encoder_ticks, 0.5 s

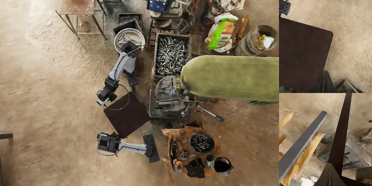R joints 154 163 87 -42 1 -48, -247 -187 102, 43 -18 -88, -31 89 -33, 0. L joints -140 73 46 -38 2 3, -224 128 432, -34 -25 -91, -59 81 0, 0. Camera -40 -110 1666, 5 18 -98, 96 -26 0
3803,3897,3032,1571,2061,1501,0,452,2881,2568,1614,2065,2085,0

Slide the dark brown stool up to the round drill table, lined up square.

3791,3857,2948,1584,2119,1467,0,452,2881,2568,1614,2065,2085,0
